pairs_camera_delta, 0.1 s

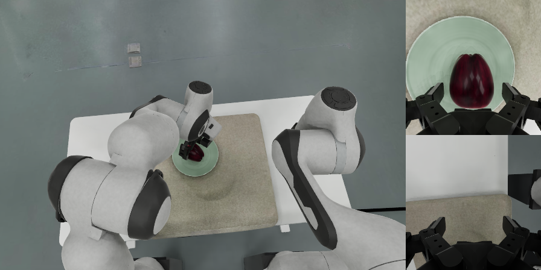R 279 66 894, 1 43 90, 3 90 -43, 85. L -42 56 1125, -11 60 79, -53 64 -56, 84. Camera 1155, -2 -41 -91

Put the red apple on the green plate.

L: position x=+8 y=-35 z=-47 rotation rx=+0.2 ry=+0.5 rz=+0.0 grip=+1
